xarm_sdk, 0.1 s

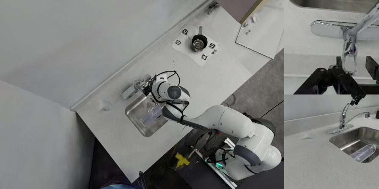R 715 81 185, 49 3 -87, -4 100 1, 46. Camera 499 327 1437, 15 -14 -98, -69 -72 0
arm.set_servo_cartesian([715.4, 81.2, 184.7, 179.2, 29.3, -177.8])
arm.set_gripper_position(440)

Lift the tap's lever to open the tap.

arm.set_servo_cartesian([639.4, 74.1, 233.8, 180.0, 29.6, -177.5])
arm.set_gripper_position(831)
